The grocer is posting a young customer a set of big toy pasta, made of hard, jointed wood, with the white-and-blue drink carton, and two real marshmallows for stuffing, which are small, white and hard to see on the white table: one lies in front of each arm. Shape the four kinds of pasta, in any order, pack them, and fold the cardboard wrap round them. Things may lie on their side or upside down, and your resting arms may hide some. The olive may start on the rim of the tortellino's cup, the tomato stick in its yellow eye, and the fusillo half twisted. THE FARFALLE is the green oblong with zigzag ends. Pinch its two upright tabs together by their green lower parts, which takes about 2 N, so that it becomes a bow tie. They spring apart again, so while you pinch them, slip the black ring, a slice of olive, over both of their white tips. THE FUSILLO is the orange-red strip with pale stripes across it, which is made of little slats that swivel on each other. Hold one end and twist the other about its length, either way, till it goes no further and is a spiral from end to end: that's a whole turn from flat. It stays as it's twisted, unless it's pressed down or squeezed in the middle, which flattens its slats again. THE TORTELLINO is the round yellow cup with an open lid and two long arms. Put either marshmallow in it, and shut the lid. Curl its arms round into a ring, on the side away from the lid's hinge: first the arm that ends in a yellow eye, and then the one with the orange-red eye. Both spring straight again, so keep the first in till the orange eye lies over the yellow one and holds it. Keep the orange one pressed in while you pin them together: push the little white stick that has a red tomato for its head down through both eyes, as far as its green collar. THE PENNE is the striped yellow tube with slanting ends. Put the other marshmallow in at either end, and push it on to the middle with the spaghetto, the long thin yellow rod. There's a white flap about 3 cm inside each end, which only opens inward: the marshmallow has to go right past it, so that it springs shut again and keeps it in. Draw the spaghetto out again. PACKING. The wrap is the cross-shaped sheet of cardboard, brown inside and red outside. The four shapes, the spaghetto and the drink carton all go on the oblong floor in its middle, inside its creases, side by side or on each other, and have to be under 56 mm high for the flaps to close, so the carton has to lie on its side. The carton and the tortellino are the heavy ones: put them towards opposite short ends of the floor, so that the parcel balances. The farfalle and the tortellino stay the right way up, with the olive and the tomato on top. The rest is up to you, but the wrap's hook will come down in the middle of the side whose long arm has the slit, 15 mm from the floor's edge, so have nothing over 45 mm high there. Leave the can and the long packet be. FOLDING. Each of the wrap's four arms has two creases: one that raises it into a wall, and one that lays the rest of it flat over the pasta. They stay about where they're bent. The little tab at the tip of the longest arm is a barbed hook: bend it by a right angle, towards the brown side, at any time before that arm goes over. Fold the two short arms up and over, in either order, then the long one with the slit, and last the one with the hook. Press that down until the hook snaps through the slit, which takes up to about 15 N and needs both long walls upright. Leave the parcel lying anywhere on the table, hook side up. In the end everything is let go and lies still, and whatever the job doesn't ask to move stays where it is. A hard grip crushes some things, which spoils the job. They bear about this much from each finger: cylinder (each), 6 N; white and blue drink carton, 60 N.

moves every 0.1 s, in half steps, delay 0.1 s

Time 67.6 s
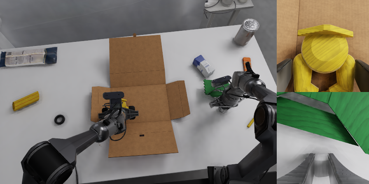C564 R586719333504600494597498525017 L472716331494586550600503506078

L509486507505502495490
L511484508505502495490
L511484510505502495490
L511484510505502497490
L511486508505502497490
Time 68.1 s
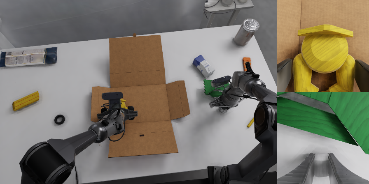C564 R586719333504600494597498525017 L471715331495586551600502506078

L511486508
L511488508
L509492505
L505494505
L504498503
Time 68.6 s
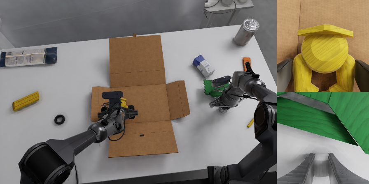C564 R586719333504600494597498525017 L472714332496586552600501506078

hold
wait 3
L500504500
L500506500
L500512500
L498518498
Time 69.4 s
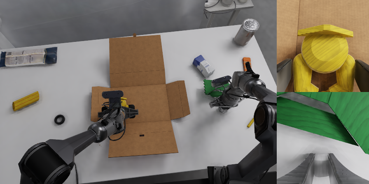C564 R586719333504600494597498525017 L473714333497585553600500506078

L497522495
L495524493
L493526491
L493524491
L493520491
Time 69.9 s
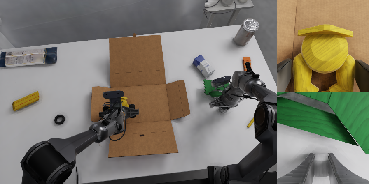C564 R586719333504600494597498525017 L473715334498584554600499506078

L493516491
L491516491
L491514491
L491514491
L493512491497500504515
L495508493497500504515
L498504498500500502512
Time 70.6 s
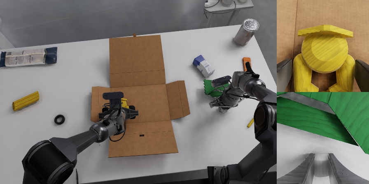C564 R586719333504600494597498525017 L473716333497585553600500506091

L498504498
L498504498
L499504496
L499504496
L498504498
